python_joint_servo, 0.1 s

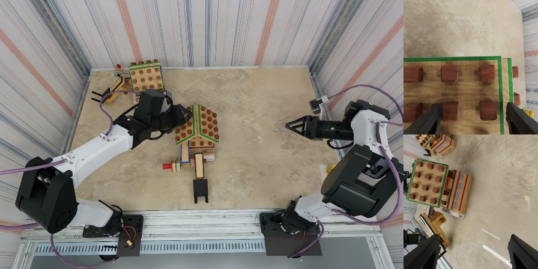R joints -32 87 67 -77 -59 -39, 279 -311 192, 40 76 -52, 25 -63 -74, 58. L joints -31 83 56 -12 15 -52, 337 54 176, 52 -60 -61, 2 -71 71, 57. Camera -113 -6 845, 49 0 -87, -2 -100 -1
right.servo_j([-0.550, 1.524, 1.172, -1.341, -1.023, -0.686])
right.gripper.move(0.058)
left.servo_j([-0.543, 1.447, 0.983, -0.213, 0.262, -0.913])
left.gripper.move(0.057)

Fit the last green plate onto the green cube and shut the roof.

right.servo_j([-0.526, 1.502, 1.287, -1.467, -0.909, -0.567])
left.servo_j([-0.516, 1.362, 0.976, -0.335, 0.268, -0.875])
